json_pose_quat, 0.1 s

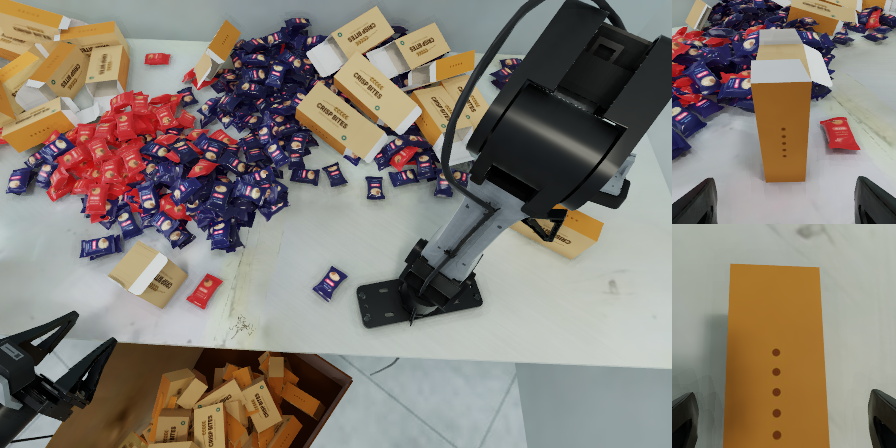R 81 -652 57, -48 -38 -79, -72 69 11, 86. L 15 79 94, 75 -62 -23, -64 -77 -3, 68. Camera -122 -235 599, 43 -8 -90, -18 -98 0
{"right": {"position": [0.081, -0.652, 0.057], "rotation": [0.314, 0.389, -0.863, 0.077], "gripper": 0.086}, "left": {"position": [0.015, 0.079, 0.094], "rotation": [0.201, 0.736, -0.275, 0.585], "gripper": 0.068}}

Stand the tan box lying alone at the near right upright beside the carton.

{"right": {"gripper": 0.082}, "left": {"position": [0.015, 0.079, 0.095], "rotation": [0.201, 0.736, -0.275, 0.586]}}
